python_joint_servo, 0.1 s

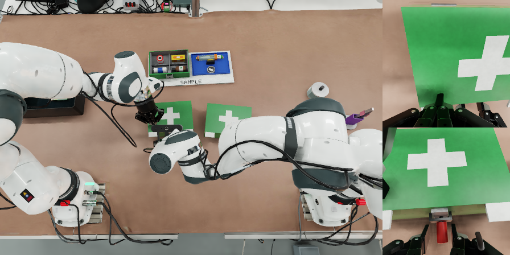R joints 83 42 -5 -98 -41 138 111, 209 126 36, 50 0 -87, 1 -100 1, 35. L joints -42 8 0 -143 -31 135 -21, 259 197 88, -37 -16 -91, 10 -99 13, 0. Camera -99 25 1034, 35 1 -94, 0 -100 -1
right.servo_j([1.453, 0.733, -0.090, -1.711, -0.720, 2.406, 1.939])
right.gripper.move(0.035)
left.servo_j([-0.738, 0.137, -0.005, -2.488, -0.543, 2.365, -0.373])
left.gripper.move(0.000)

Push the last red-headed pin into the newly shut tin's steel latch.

right.servo_j([1.466, 0.683, -0.080, -1.736, -0.711, 2.375, 1.935])
right.gripper.move(0.036)
left.servo_j([-0.748, 0.098, -0.008, -2.531, -0.520, 2.380, -0.378])
